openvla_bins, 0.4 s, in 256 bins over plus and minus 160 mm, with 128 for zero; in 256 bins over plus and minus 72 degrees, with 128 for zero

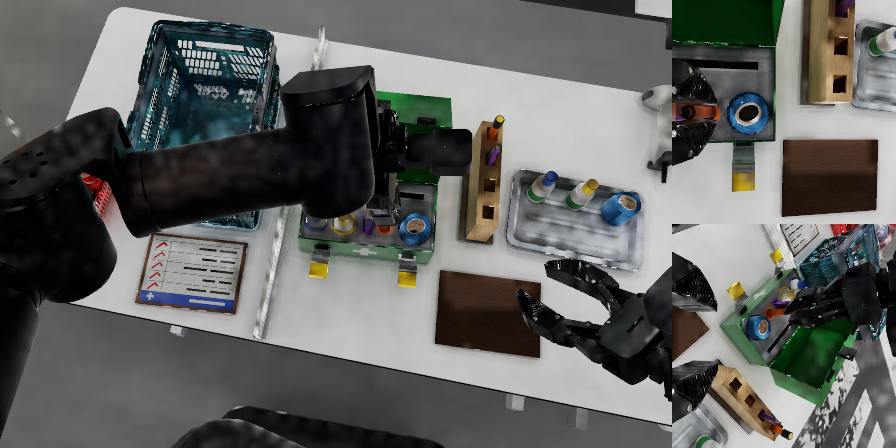R 262 80 705, -52 -35 78, 75 -63 22, 44. L 83 -20 830, 26 36 90, -11 93 -35, 13. Camera 913, 0 -33 -94

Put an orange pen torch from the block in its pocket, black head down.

128 128 128 128 128 128 115 128 131 136 128 128 128 0
